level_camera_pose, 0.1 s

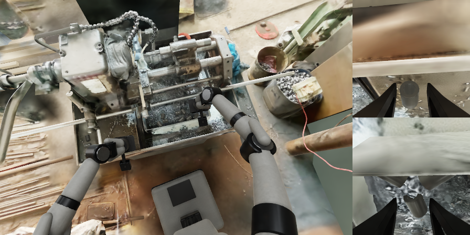R 119 939 327, 7 99 15, -98 10 -16, 39. L -234 866 129, -6 96 27, -99 -2 -15, 36. Camera 986, 0 96 28, 100 0 0
R530735332507599515402510484039 L442716282494596527401498485036

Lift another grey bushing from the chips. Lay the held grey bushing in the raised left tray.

R529736332507599515402510484000 L442717283495596528401499486000
